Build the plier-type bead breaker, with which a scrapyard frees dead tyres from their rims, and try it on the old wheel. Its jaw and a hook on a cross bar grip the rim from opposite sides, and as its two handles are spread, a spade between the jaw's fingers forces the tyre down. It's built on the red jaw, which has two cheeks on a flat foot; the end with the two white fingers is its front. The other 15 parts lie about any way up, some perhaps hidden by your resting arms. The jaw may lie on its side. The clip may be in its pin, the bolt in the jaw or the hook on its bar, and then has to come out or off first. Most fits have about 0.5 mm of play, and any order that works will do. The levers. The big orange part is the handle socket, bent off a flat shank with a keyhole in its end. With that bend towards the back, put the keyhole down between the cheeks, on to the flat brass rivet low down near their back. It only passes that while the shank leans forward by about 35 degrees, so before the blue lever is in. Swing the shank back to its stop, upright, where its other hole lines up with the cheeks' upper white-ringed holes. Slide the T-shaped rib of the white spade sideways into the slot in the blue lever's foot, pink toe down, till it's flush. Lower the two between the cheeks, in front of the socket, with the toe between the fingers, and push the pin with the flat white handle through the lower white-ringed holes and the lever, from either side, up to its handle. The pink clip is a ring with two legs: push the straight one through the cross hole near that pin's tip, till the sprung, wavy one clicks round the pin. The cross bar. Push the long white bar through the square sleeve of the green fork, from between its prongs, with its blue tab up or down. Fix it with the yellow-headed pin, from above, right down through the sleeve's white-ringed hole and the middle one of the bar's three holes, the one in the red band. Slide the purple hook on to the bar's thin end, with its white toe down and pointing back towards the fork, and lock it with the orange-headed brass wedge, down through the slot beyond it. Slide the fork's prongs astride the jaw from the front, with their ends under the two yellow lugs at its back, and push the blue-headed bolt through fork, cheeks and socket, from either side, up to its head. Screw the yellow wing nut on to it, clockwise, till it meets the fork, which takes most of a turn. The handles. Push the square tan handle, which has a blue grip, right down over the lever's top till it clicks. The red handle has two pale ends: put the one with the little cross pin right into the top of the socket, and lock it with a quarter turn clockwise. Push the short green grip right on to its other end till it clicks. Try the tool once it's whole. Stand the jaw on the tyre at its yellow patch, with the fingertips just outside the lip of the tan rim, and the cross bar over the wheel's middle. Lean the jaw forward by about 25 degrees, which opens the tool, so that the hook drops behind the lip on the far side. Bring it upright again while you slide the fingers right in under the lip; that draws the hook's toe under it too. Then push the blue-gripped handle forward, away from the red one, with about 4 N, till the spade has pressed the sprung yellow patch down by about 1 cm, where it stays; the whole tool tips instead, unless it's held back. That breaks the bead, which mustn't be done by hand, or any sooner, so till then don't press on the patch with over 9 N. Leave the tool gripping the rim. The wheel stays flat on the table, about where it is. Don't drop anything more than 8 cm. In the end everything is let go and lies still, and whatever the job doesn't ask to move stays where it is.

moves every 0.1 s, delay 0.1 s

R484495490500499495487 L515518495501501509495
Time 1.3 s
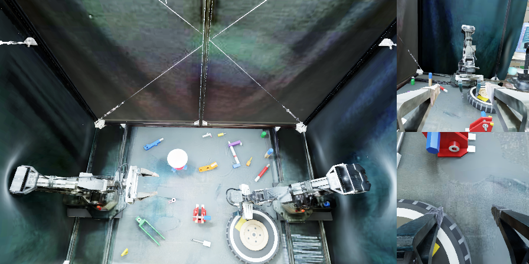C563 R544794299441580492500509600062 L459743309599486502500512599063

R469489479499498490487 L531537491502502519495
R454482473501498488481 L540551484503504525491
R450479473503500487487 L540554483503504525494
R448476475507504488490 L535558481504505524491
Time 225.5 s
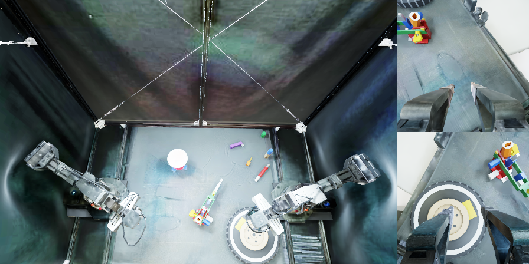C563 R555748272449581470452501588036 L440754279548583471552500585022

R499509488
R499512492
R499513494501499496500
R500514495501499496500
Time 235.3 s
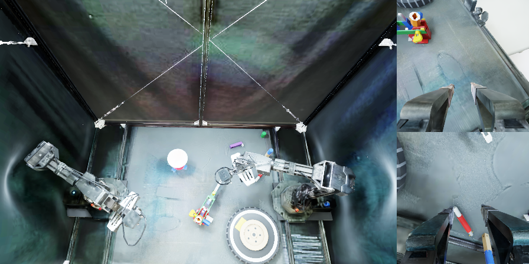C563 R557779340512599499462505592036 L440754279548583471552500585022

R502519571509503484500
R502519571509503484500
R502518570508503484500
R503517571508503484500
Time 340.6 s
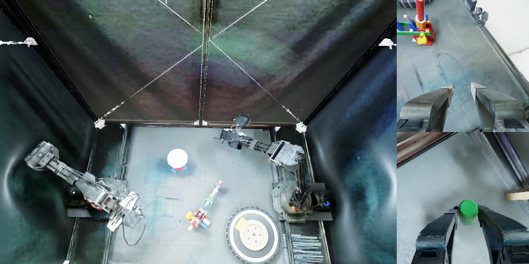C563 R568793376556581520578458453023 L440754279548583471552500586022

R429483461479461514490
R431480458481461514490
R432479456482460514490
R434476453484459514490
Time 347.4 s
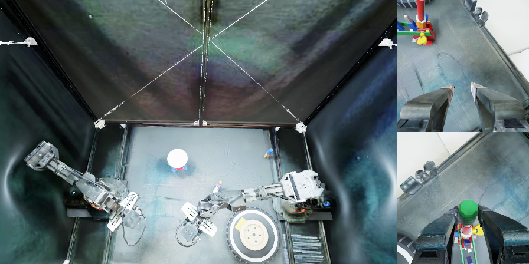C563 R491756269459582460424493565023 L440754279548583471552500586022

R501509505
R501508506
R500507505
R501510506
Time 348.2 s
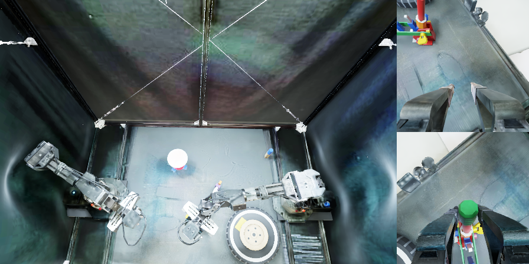C563 R492760270458582460424493565023 L440754279548583471552500586022

R501513506
R502514507
R502514507
R501512506
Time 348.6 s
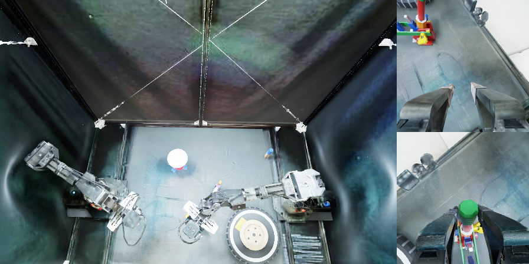C563 R493761271458581460424492565023 L440754279548583471552500586022

R501512506
R502511505500501497490
R501511505500501497490
R501512506501501497490
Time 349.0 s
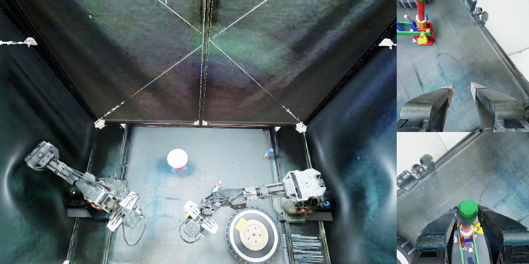C563 R493761271457581460424492565023 L440754279548583471552500586022

R501512506501501497490
R501511506501501497490
R501511505501501497490
R500510506501501497490
R501512506500501497490
R502515507500501497490
R502517507501501497490
R502519508501501497490
R502518508501501497490
R502518508501501496490
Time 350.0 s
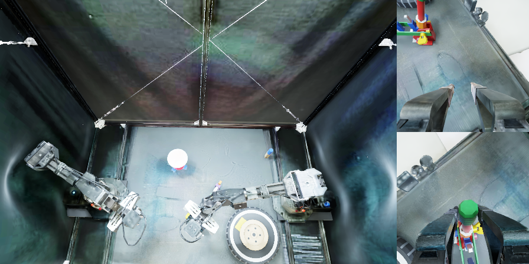C563 R493761271455580459425491565023 L440754279548583471552500586022

R502518508501501495490
R502518507501501495490
R502518508501501495490
R502518508501501495490
R502518507501501495490
R501519508502501495490
R502519508502501495490
R502518507501501496490
R500500500500500500490
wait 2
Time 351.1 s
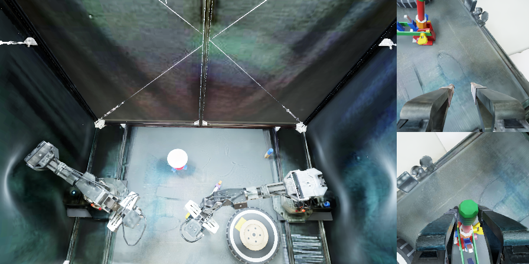C563 R493761271455580459425491565023 L440754279548583471552500586022

R501503500
R500503501500500499517
R501503500500500499517
R500502501500500499515
R498501501
R498501501
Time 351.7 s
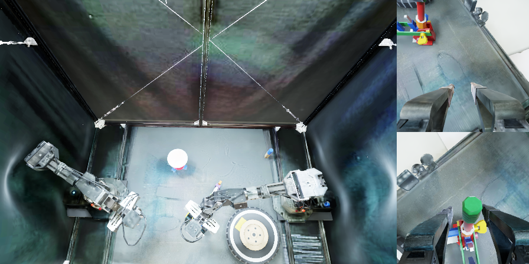C563 R494762271457580459424492565039 L440754279548583471552500586022

R498500501
R498499500
R504491505
R509481510
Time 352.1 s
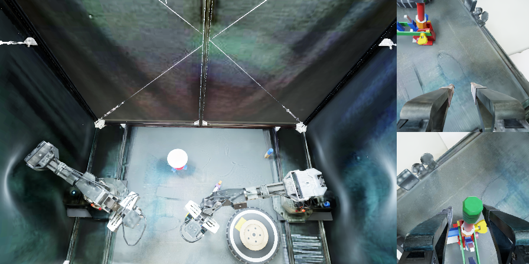C563 R494762272458581459424493565039 L440754279548583471552500586022

R515476518501502500500
R520476521501503499500
R531488530503506494500
R540499538504509489500
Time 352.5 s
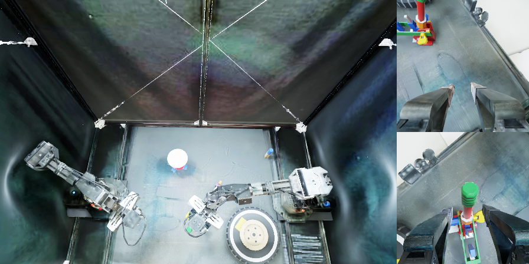C563 R500757278459582461426494567039 L440754279548583471552500586022

R547506547506511486500
R551511550506512484500
R554512551507512483500
R554513551507512483500
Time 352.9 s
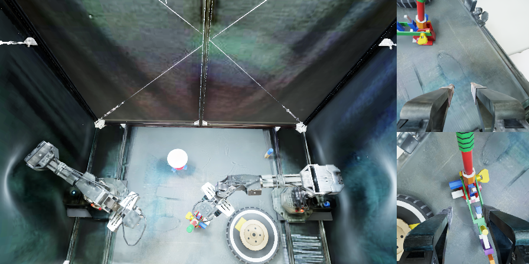C563 R520761297472592474437503577039 L440754279548583471552500586022

R555514551507513482500
R555515551507513482500
R555515550507513482500
R555515550507512482500
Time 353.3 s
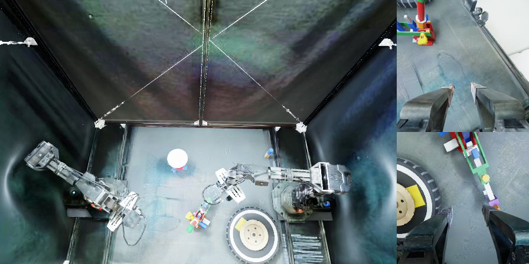C563 R536765312487598483449508586039 L440754279548583471552500586022

R556515550507513482500
R556515549506513482500
R556516549506513481500
R556515549507513481500
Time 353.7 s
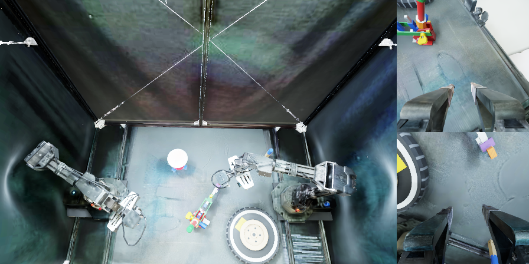C563 R555770330506599491464510593039 L440754279548583471552500586022

R556515549506513481500
R556515549506513481500
R557516549506512480500
R557517548506512480500
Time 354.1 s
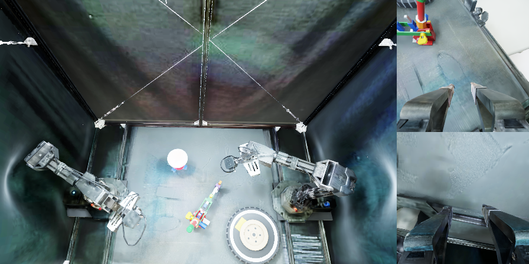C563 R576774349527596497484507598039 L440754279548583471552500586022

R556517547506512480500
R556516546505512480500
R552515541504511482500
R548513537504510483500
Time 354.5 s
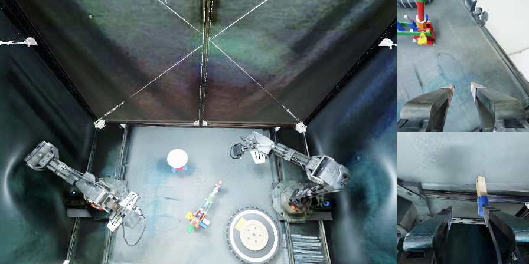C563 R593778365546589498499503600039 L440754279548583471552500586022

R531509522502506489500
R516504510501502494500
R506501502
R504501501
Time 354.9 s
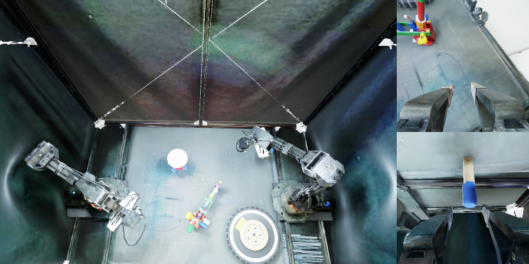C563 R599780369550586498503501600039 L440754279548583471552500586022

R504501500
R503501500
R503501499
R502501499
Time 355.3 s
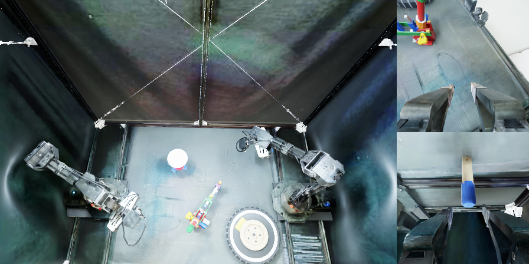C563 R599780369551586498502501600039 L440754279548583471552500586022

hold
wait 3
R504509501500505500500
R507517503501510500500
R510521504501509500500
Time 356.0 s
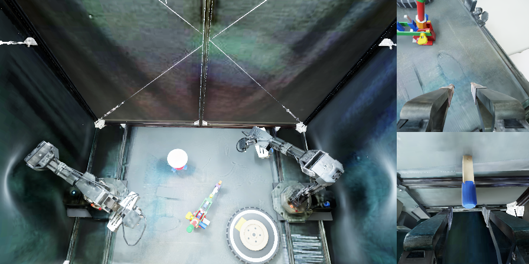C563 R601783369552585495509500600039 L440754279548583471552500586022

R509521503501506501500
R507520501500503501500
R506519500
R504512501
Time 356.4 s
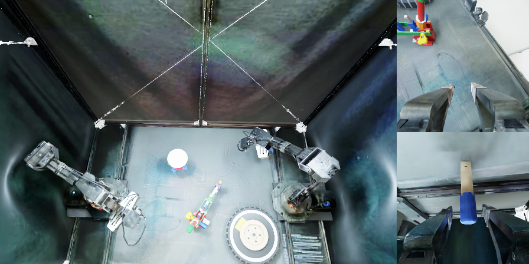C563 R603789369552585493512500599039 L440754279548583471552500586022

R502505501
hold
hold
hold
R501500501501501500462
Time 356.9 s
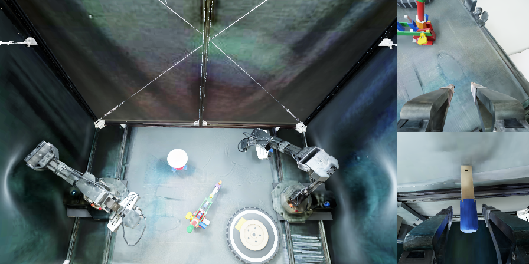C563 R604790369552585493512500599039 L440754279548583471552500586022

R501500501501500500462
R500500501500500500476
R500500500500500500480
R500500500500500500480
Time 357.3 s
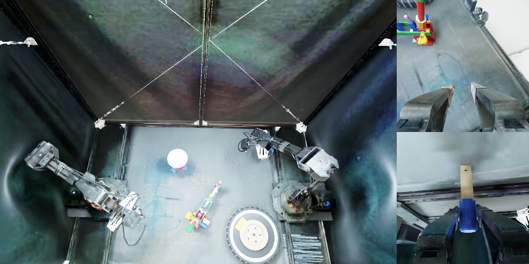C563 R604790369552585493513500599022 L440754279548583471552500586022

R501500500500500500480
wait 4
R497486498500501500490
R495472495
R482464487501509501490
R468463480502515502490
R453467469501522502490
